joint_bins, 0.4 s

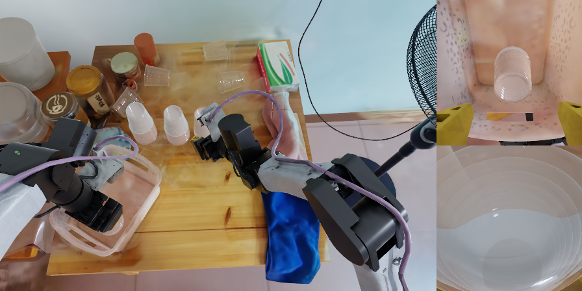R joints 39 129 73 23 -1 -1, 446 51 29, 65 54 -54, 64 -77 0, 62. L joints -10 77 61 -73 0 17, 210 272 130, 1 0 -100, -45 -89 0, 75. Camera 45 10 795, 43 1 -90, 3 -100 0

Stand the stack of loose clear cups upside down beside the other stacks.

128 128 128 128 128 128 164 128 128 129 128 129 129 207
